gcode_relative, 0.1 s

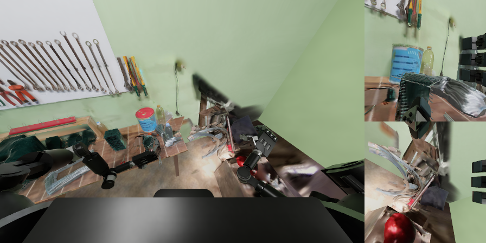R 524 -480 234, 61 20 -77, -20 98 10, 114, tips -112 -40 144, -161 -173 131, -137 -196 131, -109 -214 122. L 520 282 95, 94 33 -13, 32 -64 70, 89, tips -113 52 139, -139 150 136, -115 172 135, -89 189 128. Base. Camera 40 2 837, 73 1 -68, 0 -100 -1

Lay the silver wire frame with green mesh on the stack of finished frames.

T2 G91 G1 X-4.5 Y-0.4 Z-0.4 A0.0 B0.0 C0.0 S87.8
